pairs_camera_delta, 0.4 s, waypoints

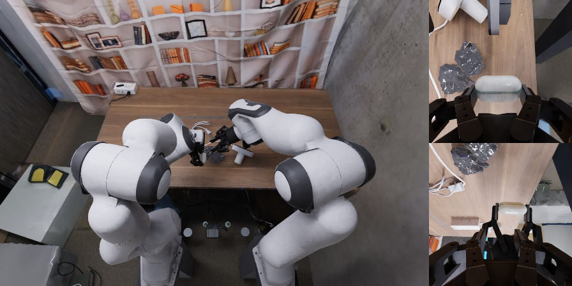R -5 8 1086, -74 37 56, 1 84 -54, 41. L -66 77 1142, 38 52 76, -1 83 -56, 57. Camera 1128, 0 -55 -84

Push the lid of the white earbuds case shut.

R: position x=+67 y=+4 z=-42 rotation rx=-1.0 ry=+6.1 rz=-3.4 grip=+43 | L: position x=+6 y=+28 z=+29 rotation rx=+0.9 ry=-15.3 rz=+9.5 grip=-40
